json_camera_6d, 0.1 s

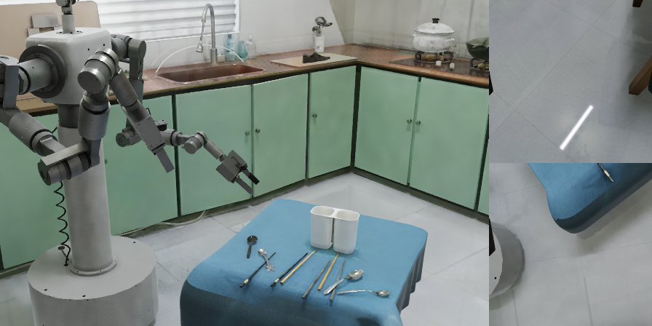R -220 -13 1512, 33 72 61, 44 45 -78, 94. L 38 101 2490, 73 68 6, -26 37 -89, 94. Base. Camera 930, 0 -94 -34
{"right": {"position": [-0.220, -0.013, 1.512], "rotation": [0.836, -0.522, 0.167, 0.439, 0.454, -0.776], "gripper": 0.094}, "left": {"position": [0.038, 0.101, 2.490], "rotation": [0.630, -0.637, -0.444, -0.261, 0.365, -0.894], "gripper": 0.094}, "base": [0.000, 0.000, 0.000]}

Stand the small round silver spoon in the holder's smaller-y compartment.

{"right": {"position": [-0.219, -0.013, 1.512], "rotation": [0.836, -0.523, 0.168, 0.439, 0.453, -0.776], "gripper": 0.094}, "left": {"position": [0.038, 0.101, 2.490], "rotation": [0.630, -0.637, -0.445, -0.261, 0.366, -0.893], "gripper": 0.094}, "base": [0.008, -0.004, 0.017]}
